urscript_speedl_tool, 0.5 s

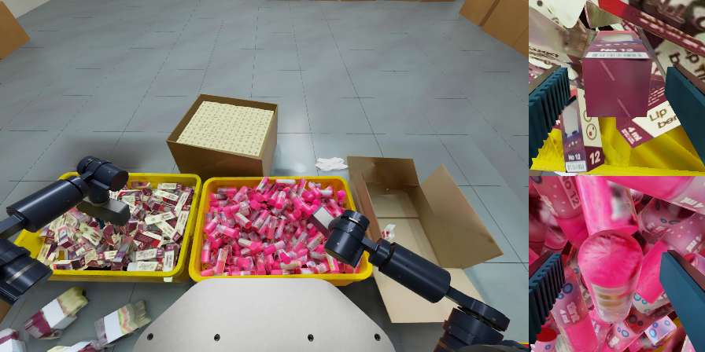R 213 782 337, -1 96 29, 68 22 -70, 49. L -565 779 364, -26 95 -16, 94 21 -27, 50. Base. Camera 989, 0 79 62, 100 0 0

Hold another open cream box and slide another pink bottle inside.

speedl(in_tool([0.001, 0.001, 0.010, 0.00, 0.00, 0.00]), a=5) # right
rq_move(123) # right
speedl(in_tool([0.001, -0.001, 0.010, 0.00, 0.00, 0.00]), a=5) # left
rq_move(121) # left
set_base([0.000, 0.000, 0.000])
